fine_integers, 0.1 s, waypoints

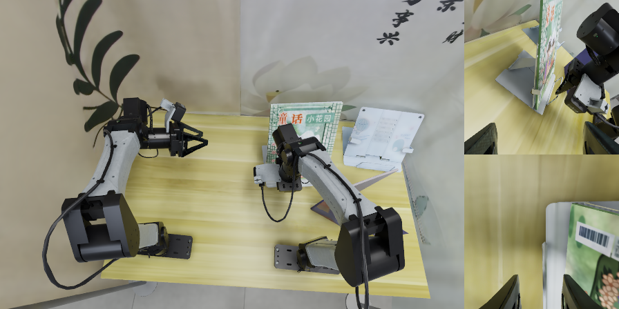R 220 -139 77, -1 0 -100, 99 14 -1, 32. L 285 123 212, 25 -92 -29, -70 -38 61, 61. Camera -34 13 863, 39 2 -92, 9 -100 2
21952,-13934,7651,-20587,-23705,95,3182,28484,12253,21165,18459,-5880,7832,6090

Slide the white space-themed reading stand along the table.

22151,-14031,5064,-20571,-23673,56,3200,28491,12271,21139,18370,-5912,7861,6209
